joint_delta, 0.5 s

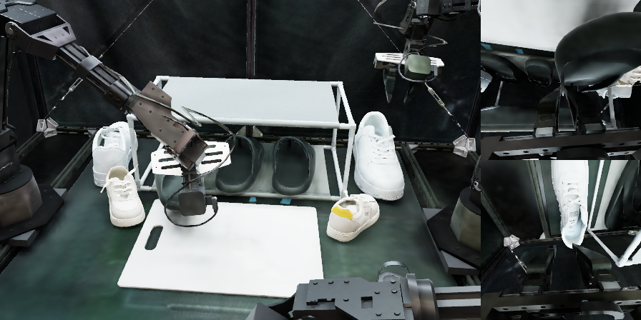R joints -75 -4 14 5 72 -165, 349 -361 176, 8 5 -100, 2 100 5, 35. L joints -10 18 17 49 75 46, 104 91 97, 74 3 -67, -15 98 -13, 6. Camera -745 -72 582, 88 8 -48, 9 -100 1

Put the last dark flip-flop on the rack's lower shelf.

R500500500500500500501 L586474624641354512494
